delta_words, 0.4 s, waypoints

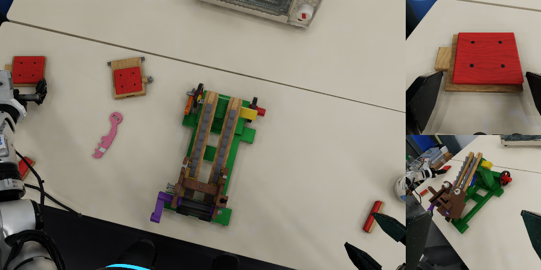R 241 589 8, -67 25 70, 72 46 52, 81. L -394 792 335, 0 50 86, 100 0 1, 81. Camera 808, 0 97 26, 100 0 0

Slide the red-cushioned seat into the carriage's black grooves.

R right 0 tipaway 0 open 1 L right 2 away 1 open 1
